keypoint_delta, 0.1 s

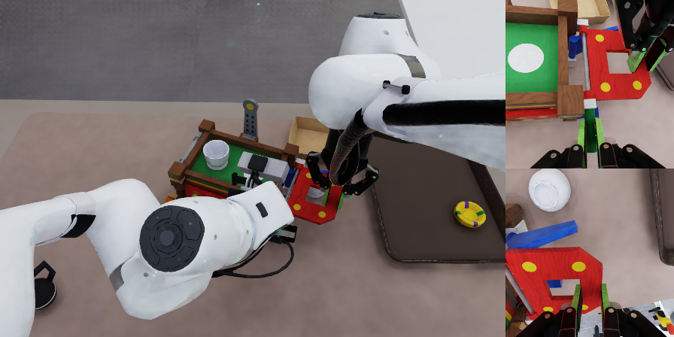R 158 626 426, -8 95 -29, 93 -3 -36, 25. L 38 623 368, 37 78 50, 91 -18 -38, 14. Camera 743, 0 78 63, 100 0 0

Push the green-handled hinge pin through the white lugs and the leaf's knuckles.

R500500500520499492480501508 L500500500490502504510498496
